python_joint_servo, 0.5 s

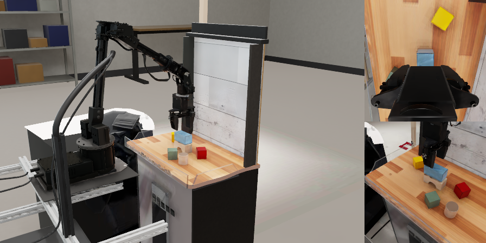R joints 6 10 22 3 59 -88, 301 25 86, -1 2 -100, 100 2 -1, 49. Camera -335 -896 445, 54 79 -30, 82 -57 0
arm.servo_j([0.099, 0.180, 0.391, 0.052, 1.034, -1.543])
arm.gripper.move(0.049)

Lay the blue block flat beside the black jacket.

arm.servo_j([0.090, 0.200, 0.401, 0.033, 1.013, -1.541])
arm.gripper.move(0.050)
